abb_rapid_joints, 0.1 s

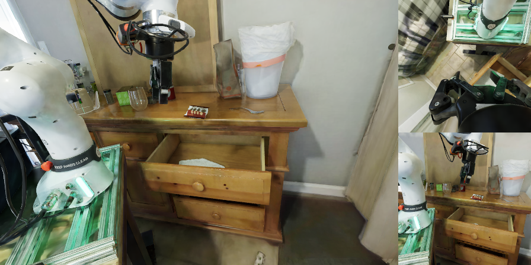R joints -3 -38 2 -157 -11 105 -2, 268 -53 182, -24 -18 -95, -11 98 -16, 87. Camera 224 -584 354, 24 85 -47, 94 -32 -11
MoveAbsJ [-3.3,-38.1,2.1,-157.0,-11.1,105.2,-1.9], vmax, fine, tool0;
g_MoveTo 87.2;

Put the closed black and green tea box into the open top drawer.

MoveAbsJ [0.4,-39.0,5.0,-156.5,-7.3,103.8,-0.2], vmax, fine, tool0;
